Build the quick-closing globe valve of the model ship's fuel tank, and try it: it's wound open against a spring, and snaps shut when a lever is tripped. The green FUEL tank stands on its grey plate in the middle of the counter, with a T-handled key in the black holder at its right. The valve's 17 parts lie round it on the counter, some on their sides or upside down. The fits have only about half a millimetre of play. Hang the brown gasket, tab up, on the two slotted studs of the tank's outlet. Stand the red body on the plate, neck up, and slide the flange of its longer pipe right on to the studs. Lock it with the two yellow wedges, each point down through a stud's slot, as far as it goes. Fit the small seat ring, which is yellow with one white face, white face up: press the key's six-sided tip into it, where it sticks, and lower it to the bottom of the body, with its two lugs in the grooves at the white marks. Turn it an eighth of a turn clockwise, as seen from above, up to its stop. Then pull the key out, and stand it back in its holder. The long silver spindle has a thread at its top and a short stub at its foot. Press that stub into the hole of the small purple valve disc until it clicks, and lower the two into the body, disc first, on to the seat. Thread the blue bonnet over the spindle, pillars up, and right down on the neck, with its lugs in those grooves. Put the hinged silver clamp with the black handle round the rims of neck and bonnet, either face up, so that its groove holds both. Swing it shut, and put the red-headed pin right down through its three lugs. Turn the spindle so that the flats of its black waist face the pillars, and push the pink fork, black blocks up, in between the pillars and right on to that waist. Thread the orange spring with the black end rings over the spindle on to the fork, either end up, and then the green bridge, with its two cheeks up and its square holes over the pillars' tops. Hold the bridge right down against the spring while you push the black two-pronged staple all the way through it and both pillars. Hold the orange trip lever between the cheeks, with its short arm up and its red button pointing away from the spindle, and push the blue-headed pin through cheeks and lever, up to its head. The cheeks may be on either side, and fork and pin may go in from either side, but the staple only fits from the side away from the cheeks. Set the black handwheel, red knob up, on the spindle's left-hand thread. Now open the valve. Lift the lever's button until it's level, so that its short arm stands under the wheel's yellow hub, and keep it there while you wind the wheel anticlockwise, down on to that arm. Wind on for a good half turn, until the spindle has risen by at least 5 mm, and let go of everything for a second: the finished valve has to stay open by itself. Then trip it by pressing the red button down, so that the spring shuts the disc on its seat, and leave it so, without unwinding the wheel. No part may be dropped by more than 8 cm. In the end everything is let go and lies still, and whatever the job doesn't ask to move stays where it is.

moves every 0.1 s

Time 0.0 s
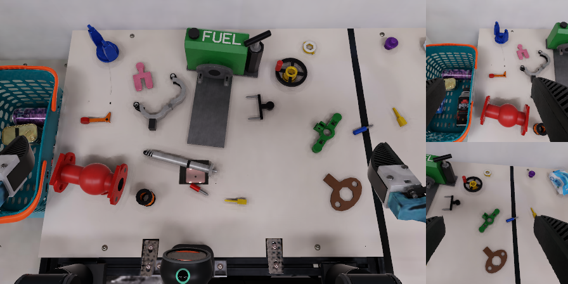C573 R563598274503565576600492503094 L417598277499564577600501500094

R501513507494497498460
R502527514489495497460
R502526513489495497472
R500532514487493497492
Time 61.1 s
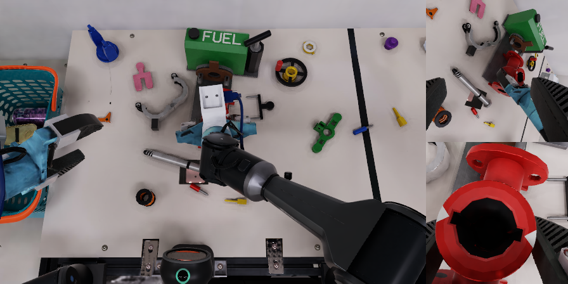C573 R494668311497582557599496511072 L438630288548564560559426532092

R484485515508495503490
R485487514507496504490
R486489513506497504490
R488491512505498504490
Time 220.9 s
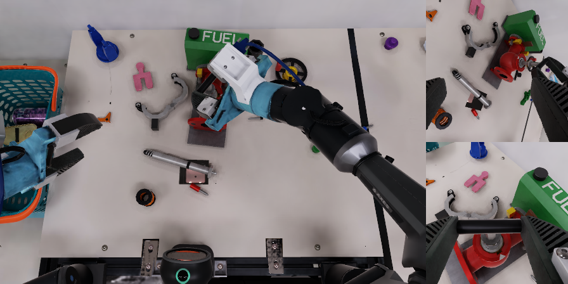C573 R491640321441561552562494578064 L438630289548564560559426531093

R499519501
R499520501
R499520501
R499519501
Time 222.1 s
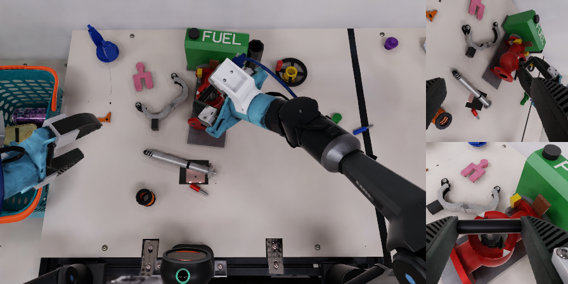C573 R491651321440561552563494578064 L438630289548564560559426531093

R499506501
R499506501
R499506500
R499505500
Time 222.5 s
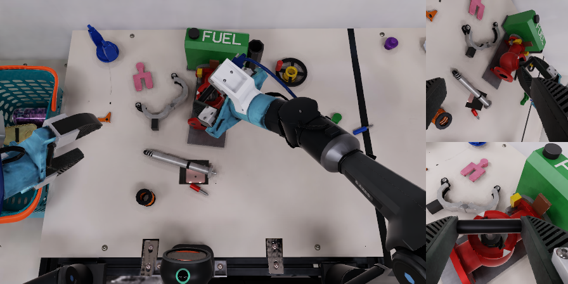C573 R491651321441561552563494578064 L438630289548564560559426531093

R499504500
R499503500
hold
hold
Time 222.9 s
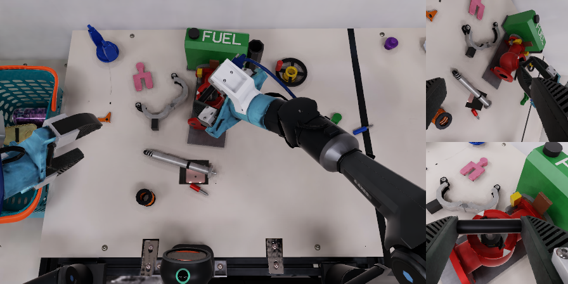C573 R491652322441561552563495578064 L438630289548564560559426531093

hold
R500501500500505500490
R499501500500510500490
R501503498499512499490
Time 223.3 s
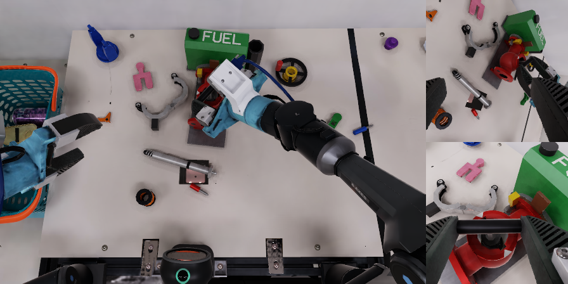C573 R490652322444561556567494574064 L438630289548564560559426531093

R502506496497511498490
R502507494496509499490
R502508493496506498490
R502510492496504498490
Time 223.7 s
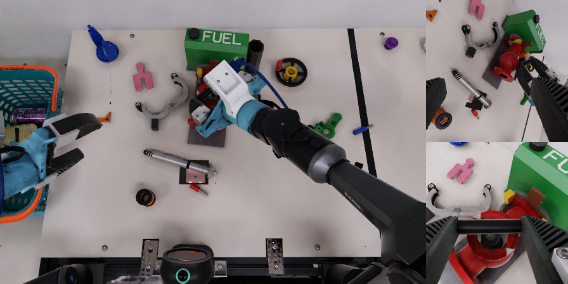C573 R490652322451562561575495566064 L438630289548564560559425531093

R503511490495503498490
R502512489495502498490
R502513489495502498490
R502513488494501497490
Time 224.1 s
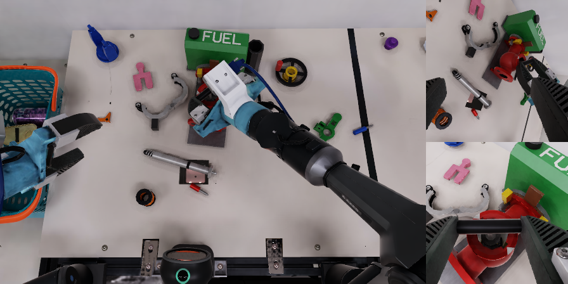C573 R490652322453562563578495563064 L438630289548564560559425531093

R502514488494501497490
R502514488494501497490
R502514487494501497490
R502514487494501496490
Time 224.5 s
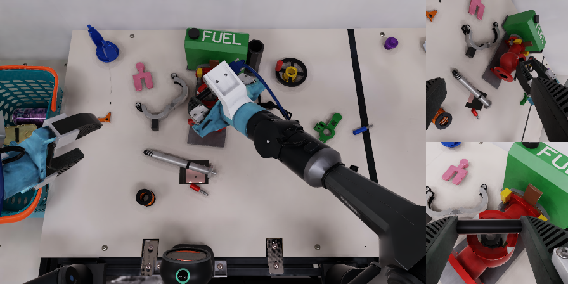C573 R491652322454562564579495561064 L438630289548564560559425531093

R503515488494501496490
R503513489495502496490
R503511491496503496490
R503510493496503497490
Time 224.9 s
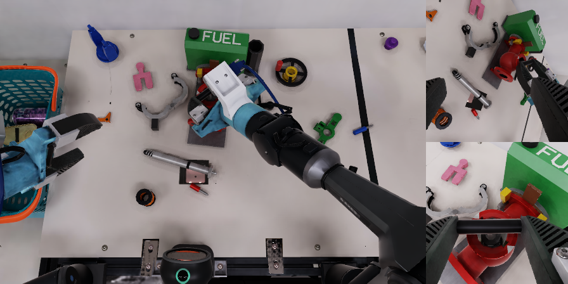C573 R491652322455562564579495561064 L438630289548564560559425531093

R503509494497504497490
R502507495498504497490
R501506496499505498490
R501504498500504499490
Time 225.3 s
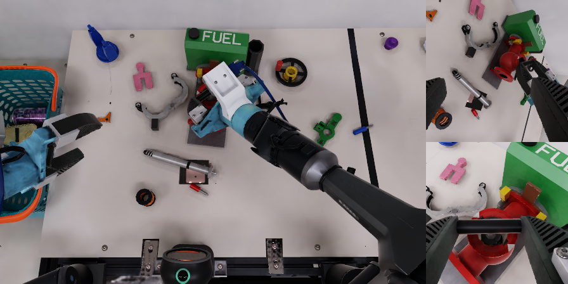C573 R491652322457563564580495559064 L438630289548564560559425531093

R499502499501504500490
R498501501501506501490
R498499501502508502490
R497499502502511502490
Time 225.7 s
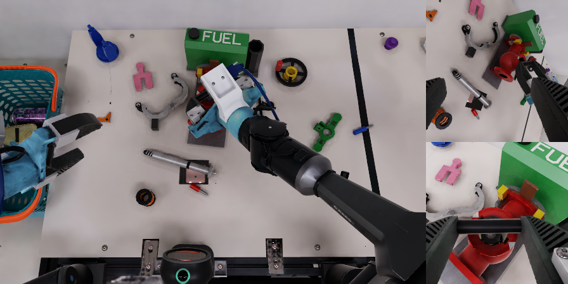C573 R491652321462563568584494553064 L438630289548564560559425531093

R497498503502514503490
R497498503501515502490
R497498503501516503490
R496499504501517503490
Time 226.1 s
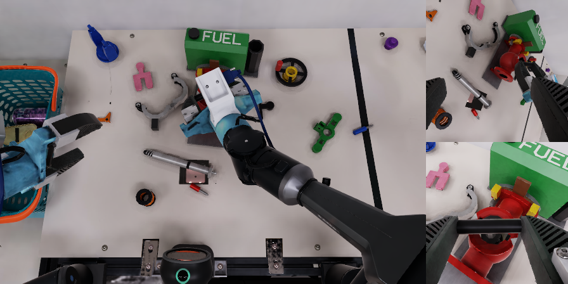C573 R491652321473562574592492540064 L438630289548564560559425531093

R497498505501518503490
R497498505500518503490
R496498504500517503490
R496498503501514503490
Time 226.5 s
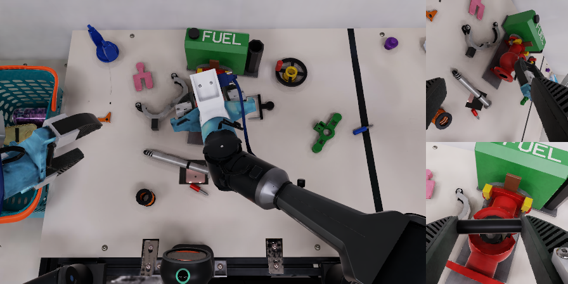C573 R490652321488562577597492522064 L438630289548564560559425531093

R497498504501512504490
R497498504501511504490
R497498504501511504490
R497498504502510503490
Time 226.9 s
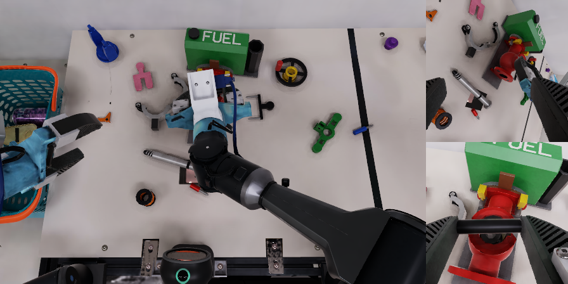C573 R490652322496562578599493511064 L438630289548564560559425531093

R497498504502510503490
R497498504502507503490
R497498504502505503490
R498498504502504504490
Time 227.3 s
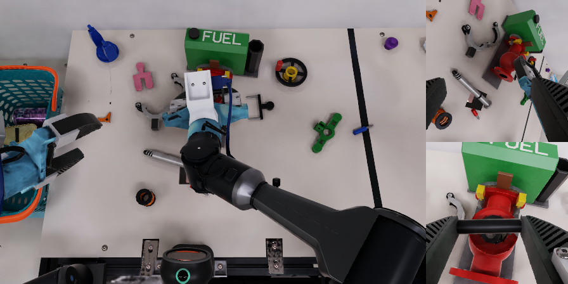C573 R490652322500562579599491507064 L438630289548564560559425531093

R498498505502504504490
R498498505502504504490
R498498505502504504490
R498498504501503504490
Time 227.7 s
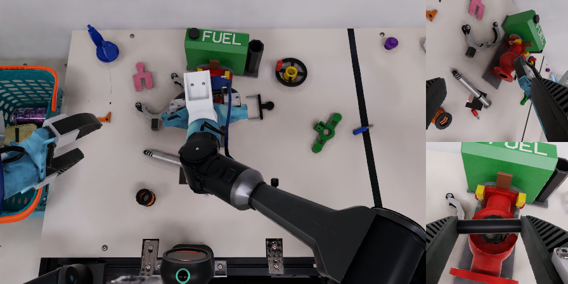C573 R490652322501562579599491506064 L438630289548564560559425531093

R497498503501503504490
R497498503501502504490
R497498503501502504490
R497498502501501504490
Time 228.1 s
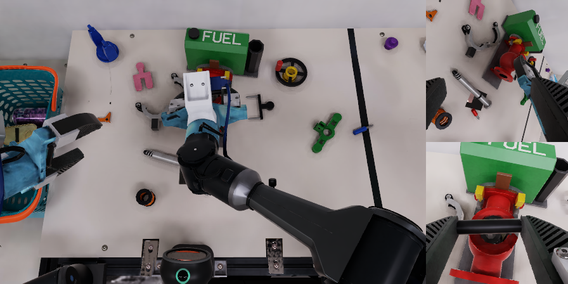C573 R490652322502561579599491505064 L438630289548564560559425531093

R497498502500501504490
R497499502500501504490
R497499502500501503490
R497499502500500503490
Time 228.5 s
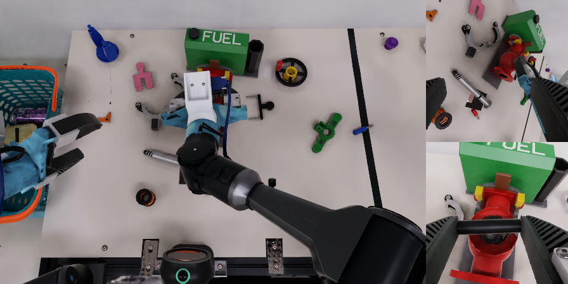C573 R490652322502561579600492504064 L438630289548564560559425531093

R497499501
R497499501
R497499501
R497499501
R498499502500498502490
R499499502500495502490
R499497502500495501490
R500495502500495500490
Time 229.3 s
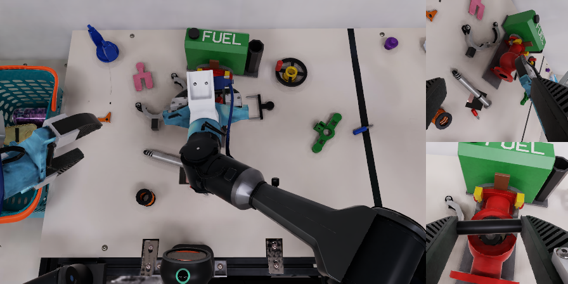C573 R491652322501561579600494504064 L438630289548564560559425531093

R499493502501495498490
R499490502501495497490
R498488502501495497490
R498486502501494497490
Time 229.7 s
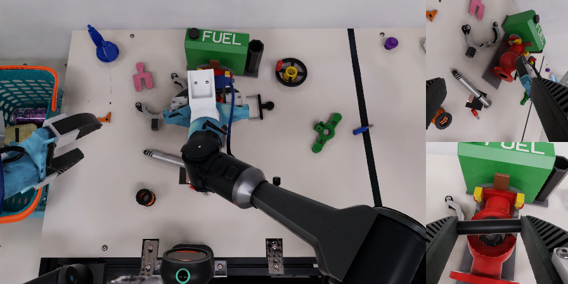C573 R491652322500562579600494504064 L438630289548564560559425531093

R496480501501494497490
R496475499502494497490
R496465498502494497490
R496455497503494497490
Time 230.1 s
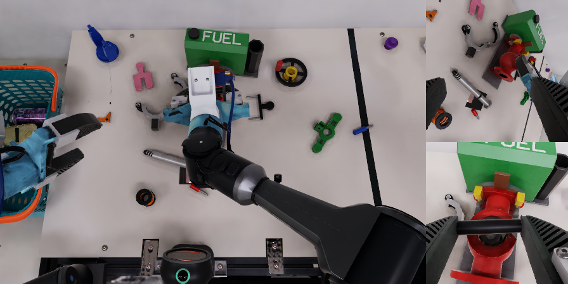C573 R491652322500564577600495504064 L438630289548564560559425531093

R497444497504494497490
R499435497506494497490
R500437499507494497490
R500438500509494498490
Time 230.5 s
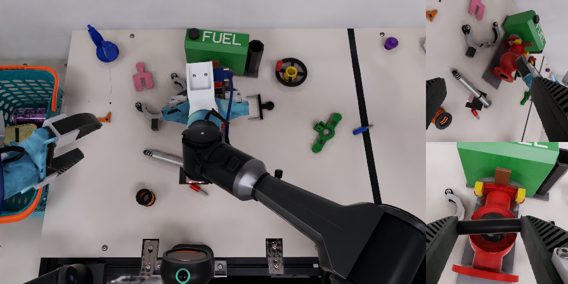C573 R490651321501569573600494505064 L438630289548564560559425531093

R500439500511494498490
R500439501511494498490
R500439501511494498490
R500439501512494498490
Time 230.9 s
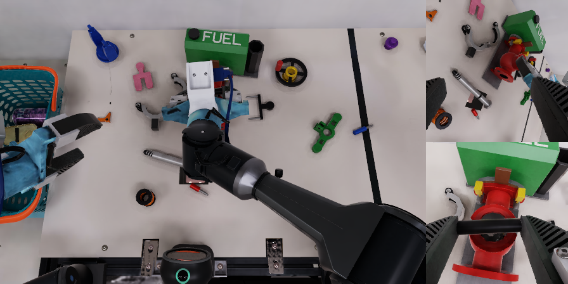C573 R490651321501569572600494505064 L438630289548564560559425531093

R500439501512494498490
R500439501512494498490
R500439501512494498490
R500439501512494498490
R500439501512494498490
R500439501512494498490
R500439501512494498490
R500500500500500500490
hold
R499492501
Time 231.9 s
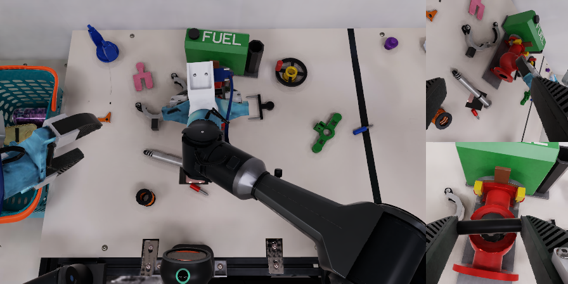C573 R491652321501570572600495504064 L438630289548564560559425531093

R498491500
R498493500
R499498500500500500490
R500500500
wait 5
R500499500500500500525
R500499500500500500525
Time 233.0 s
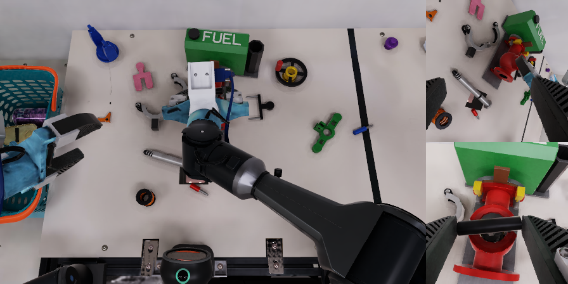C573 R491652321501570572600496503067 L438630289548564560559425531093

R500499500500499499520
R498494500501494495500
R498492501502493495500
R498493501502494496500
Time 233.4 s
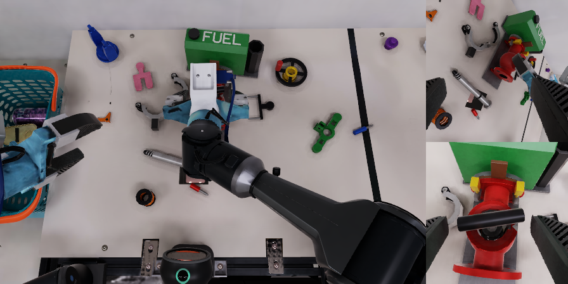C573 R491654321502571571600497500087 L438630289548564560559425531093

R499493501502496497500
R498494500502497498500
R498494500
R499496500
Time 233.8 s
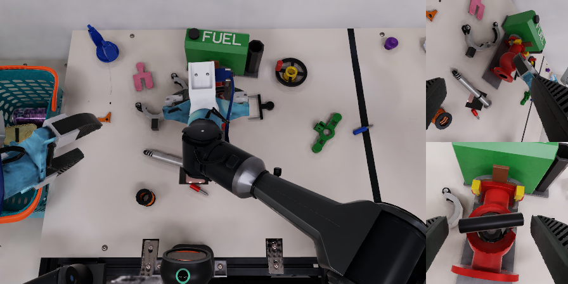C573 R491652322502570572600495502087 L438630289548564560559425531093

hold
hold
hold
hold
R499494492
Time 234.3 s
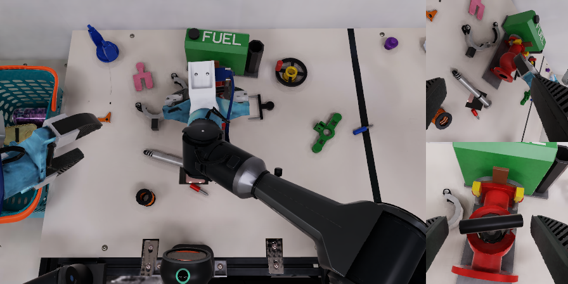C573 R491652322502569572600495503087 L438630289548564560559425531093

R499488486
R502483482
R506482481498501500500
R512487485497503501500
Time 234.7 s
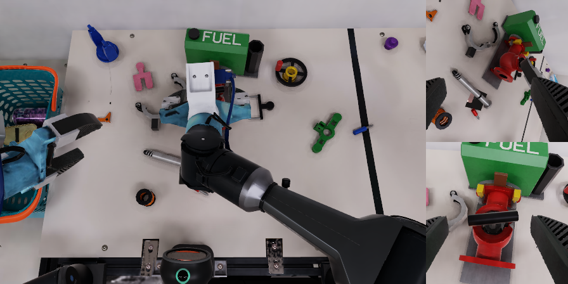C573 R491644317501568573600496503087 L438630289548564560559425531093

R517490489496504501500
R518494493496504502500
R518496494496504502500
R519497496496504502500
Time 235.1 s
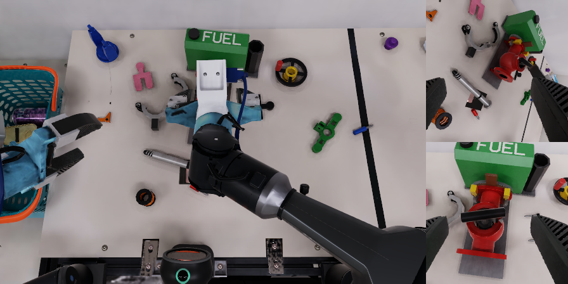C573 R495640315501570572600498500087 L438630289548564560559425531093

R520497497495504502500
R520497497495504502500
R521497497495504503500
R520497496496504503500 L506494513506501501500
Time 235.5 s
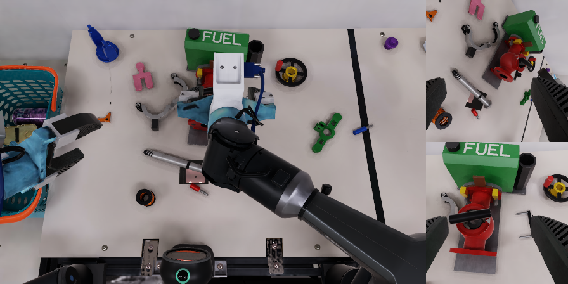C573 R501637315501572569600501497087 L438630289549563560559425531093

R519497496496504503500 L512487526512503502500
R513500497496503502500 L511487525512502502500
R513500497496503502500 L511483530515501502500
R513500497497502503500 L513480535516500503500
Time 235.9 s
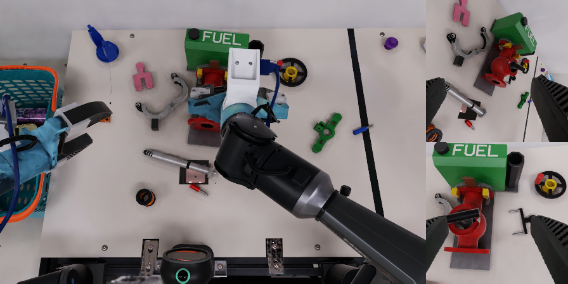C573 R505635314502574567600503494087 L443628296551558564561424521093

R514499497497503503500 L515478536518500503500
R514498497497503503500 L518478537519499504500
R512498497497502503500 L520478538519498505500
R511500497497502503500 L518480533516497504500
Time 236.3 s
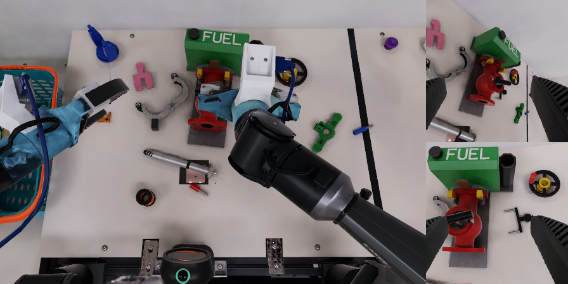C573 R509632313501575567599506492087 L450623307550548573564424506093

R513499496497502503500 L519486533515495506500
R515498496496503504500 L522491534514494508500
R511500496497502503500 L515493526510494507500
R511499496497502504500 L517497524509493508500
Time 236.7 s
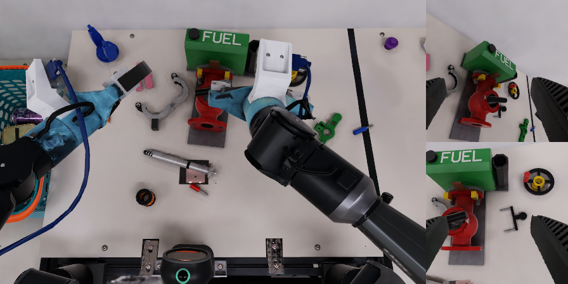C573 R513630313500576565599510489087 L458623316544542579570428500093

R512498495497502504500 L523500523510493510500
R511499496497502503500 L520500520509494509500
R514495494497502505500 L522503517509494510500
R518493492497503506500 L527504515509494511500
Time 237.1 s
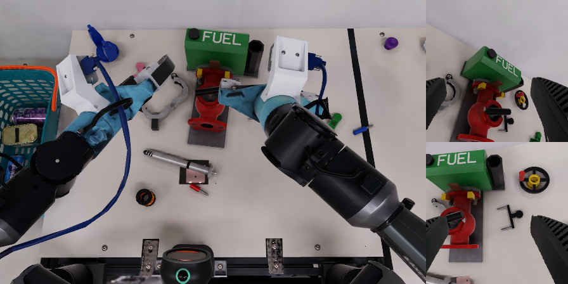C573 R517628311498577564598514487087 L466626321535542584577437499093

R519492491497503507500 L528504513509495512500
R522488487498503509500 L527508508508495513500
R526485483498503511500 L525511505507494514500
R528483481498503512500 L524513502507494515500
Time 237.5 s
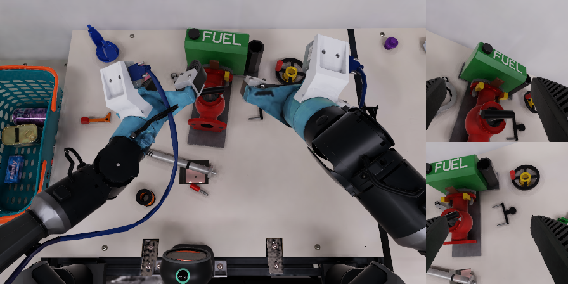C573 R525622307493577564596523483087 L477633323526542587586450499093

R527485476498502514500 L522514497506494516500
R526489472498501515500 L520514493506494516500
R522493472498501515500 L517512492506495515500
R516502471497500517500 L516513487506495517500
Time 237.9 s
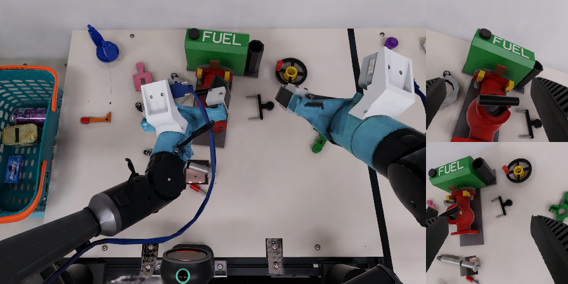C573 R535617298483575564591538480087 L485641320515542589594466500093

R512510470497500518500 L517514482507494520500
R505511479497500514500 L511508486506495515500
R500516485497500515500 L508506484506496514500
R500520490496502515500 L506503484506496513500
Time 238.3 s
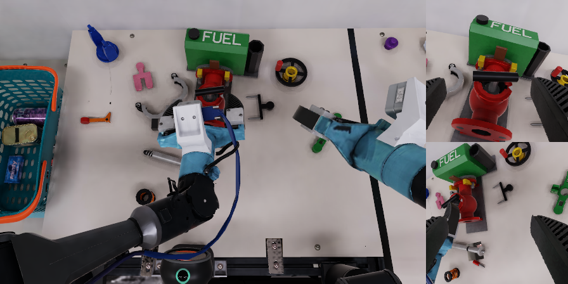C573 R539620291473574561585549478087 L489646315506541591598483502093

R500523491496502515500 L506502484506496513500
R499519495498503516500 L504499489505497509500
R500515498500504515500 L500495496504498504500
R500512500501505514500 L498492500503498501500
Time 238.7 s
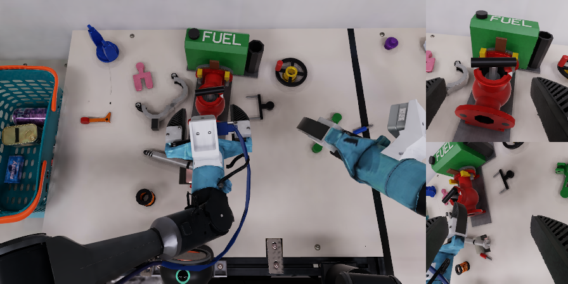C573 R540628287462572559574561473087 L491649310499538592600494503093

R500509501502504512500 L499491501503499500500
R500505503502503509500 L499491501503499500500
R502502505503505509500 L499491501503499500500
R503502506504506510500 L500492501
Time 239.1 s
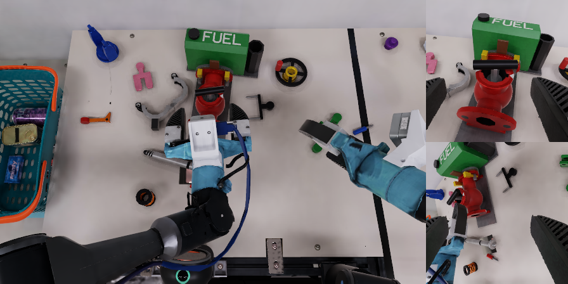C573 R540630287458567561567568471087 L491648310498537593600495504093

R505503506504507512500 L501494501
R505503507505508512500 L501496500
R503500506504506509500 L501498500
R501499504502503505500
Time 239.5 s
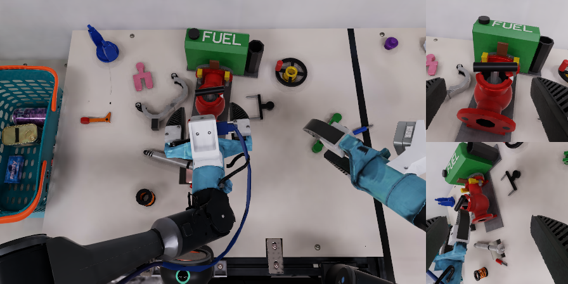C573 R541632288456561566559575470087 L491647310498536593600494505093

R502498504502502503500
R502498503501502502500
R501498503
R500499503500502503500
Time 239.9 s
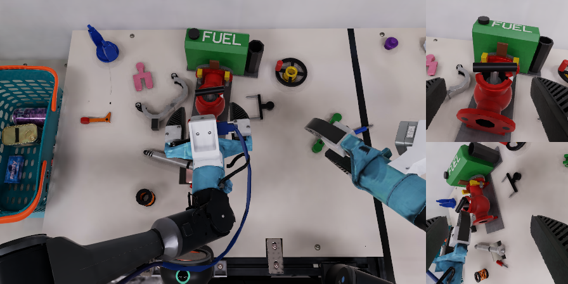C573 R542631288456560567558576471087 L491647310498536593600495504093

R500499502
hold
hold
hold
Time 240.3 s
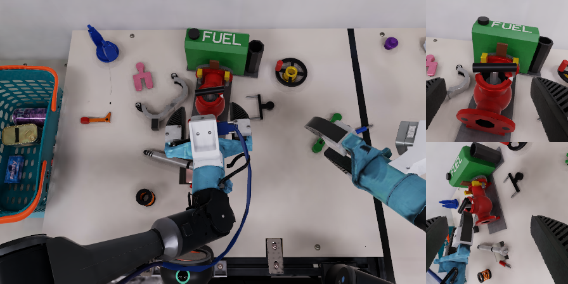C573 R541631288455559567556577470087 L491647310498536593600495504093

hold
L500502508
L499504517
L500507522
L500510522
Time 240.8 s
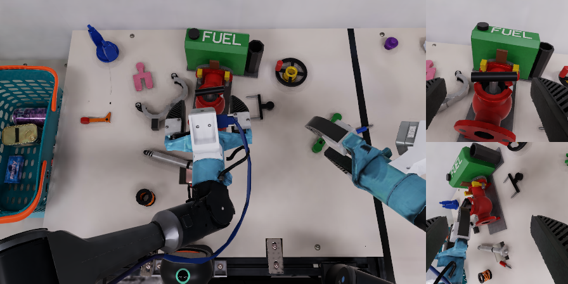C573 R542631289456559568556577470087 L491647315498534594600495504093

L501511514
L502510511
L502510510
L502509508
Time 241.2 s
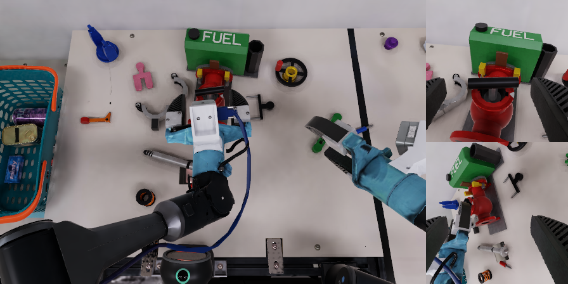C573 R542631289456559568556577470087 L491648318498535594600495504093

L501510508
L501510508
L501509508
L501509509
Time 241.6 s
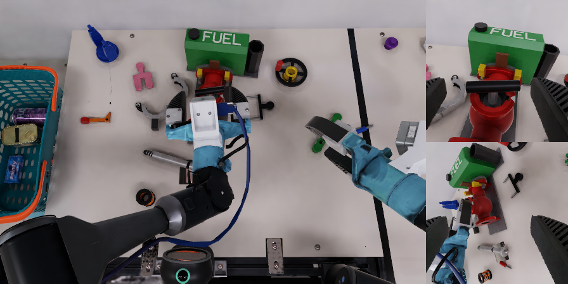C573 R542631289456559568556577470087 L491649320498535594600495504093

L501509509
L501510508
L501509506
L501508504
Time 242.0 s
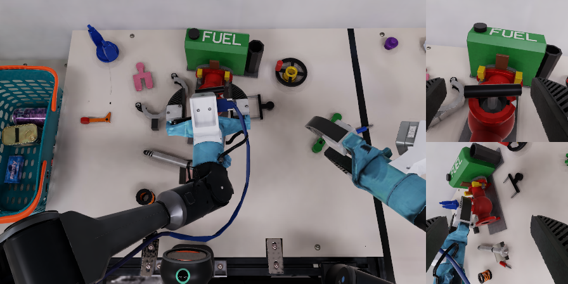C573 R542631289456559568556577470087 L491649322498535594600495504093

L501507502
L501507502
L501507502
L501506501
